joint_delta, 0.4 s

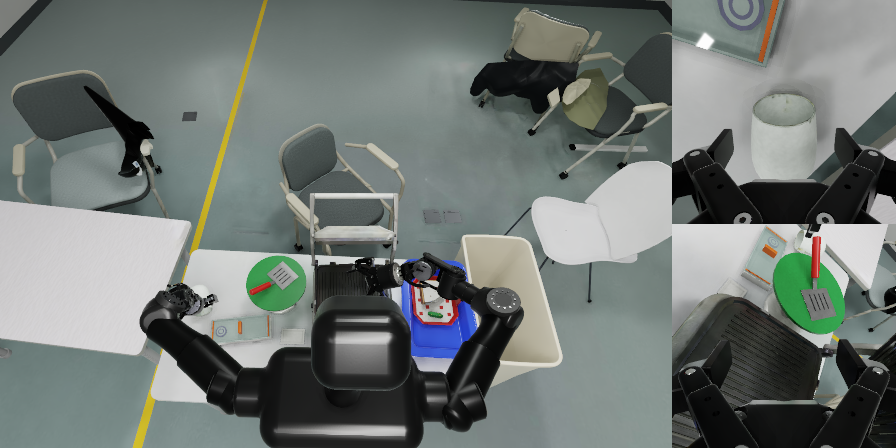R joints 78 -35 -1 80 36 17 -37, 364 -20 311, 0 79 -61, 77 39 50, 86. L joints -76 53 47 -63 32 -17 5, 326 531 92, 26 14 -96, -49 87 0, 87. Camera -135 25 1423, 55 2 -84, 7 -100 2

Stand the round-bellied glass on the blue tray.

R545509440492535521514501 L500500500500500500500501
